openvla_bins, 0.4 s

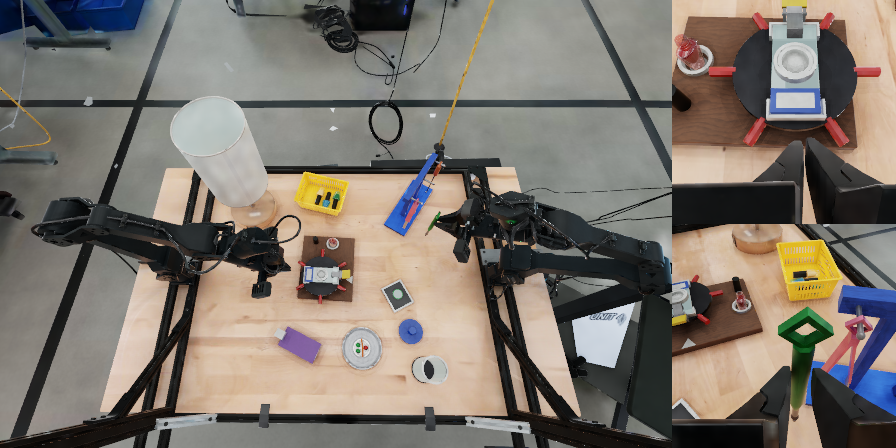R 259 -4 796, -76 -8 65, 41 -84 37, 10. L -133 120 858, 65 34 68, -3 91 -42, 0. Camera 932, -1 -41 -91

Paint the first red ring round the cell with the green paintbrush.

152 104 154 126 135 142 0 128 128 128 128 128 128 0
